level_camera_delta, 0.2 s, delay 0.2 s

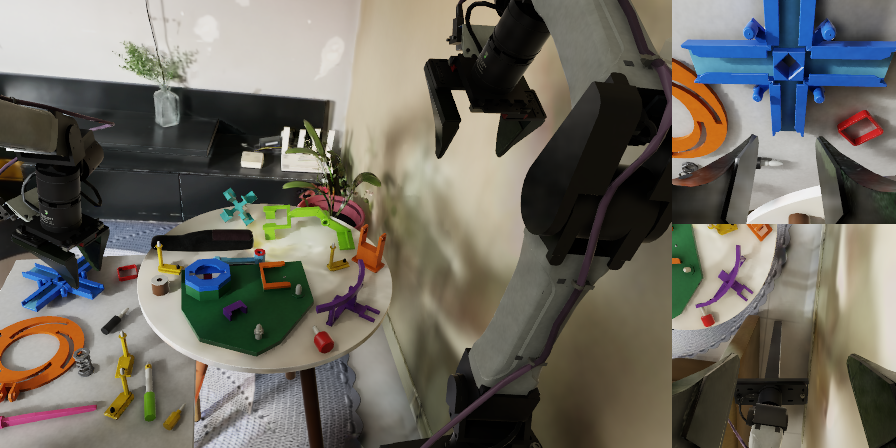R 213 247 604, -9 89 45, 98 -1 22, 87. L -375 555 628, -16 99 2, 31 3 95, 47. Camera 560, 6 55 83, 99 -11 0

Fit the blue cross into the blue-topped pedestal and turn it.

L495521501502500500500
